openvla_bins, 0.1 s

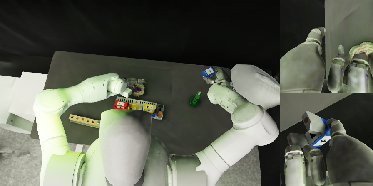R 406 -101 1158, -24 -10 96, -89 42 -18, 66, tips -59 -52 202, -59 -134 201, -29 -73 101, -9 -77 96, 10 -85 87. L 17 -56 1159, 95 10 31, -32 14 94, 52, tips -51 66 198, -50 128 198, -23 80 98, -2 81 92, 15 86 84. Camera 1199, 1 -35 -94

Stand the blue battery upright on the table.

114 126 125 131 122 115 63 128 128 128 128 128 128 128 128 128 128 128 128 128 128 128 128 128 128 128 128 128 147 128 128 128 128 128 128 128 128 128 128 128 128 128 128 128
